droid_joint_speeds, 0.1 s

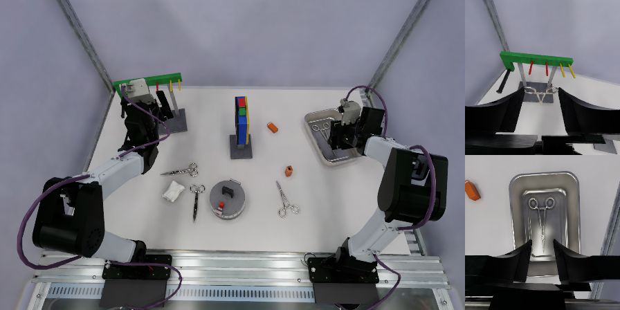R joints -12 103 59 0 -17 -17, 443 -357 61, 73 15 -67, 22 -98 2, 48. L joints -10 86 47 35 -22 -6, 464 287 231, 98 21 -7, 21 -97 9, 73. Camera -110 12 854, 52 2 -85, 2 -100 -1

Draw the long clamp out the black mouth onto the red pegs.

[0.01, -0.01, 0.01, -0.03, 0.00, -0.03, 0.43, 0.11, 0.25, 0.22, 0.01, 0.11, 0.03, 0.62]
